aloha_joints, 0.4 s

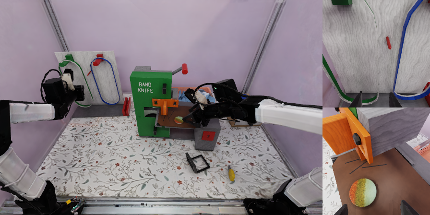R joints 38 84 60 -14 -19 -13, 309 -105 201, 43 71 -56, 86 -52 1, 63. L joints 4 92 52 29 0 1, 491 429 227, 98 4 -18, 4 -100 -1, 36. Camera -174 6 647, 77 1 -64, 0 -100 -1
[0.075, 1.609, 0.899, 0.509, 0.002, 0.016, 0.38, 0.657, 1.467, 1.054, -0.245, -0.332, -0.235, 0.67]

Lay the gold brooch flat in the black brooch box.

[0.075, 1.609, 0.899, 0.509, 0.002, 0.016, 0.38, 0.680, 1.496, 1.079, -0.233, -0.398, -0.306, 0.68]
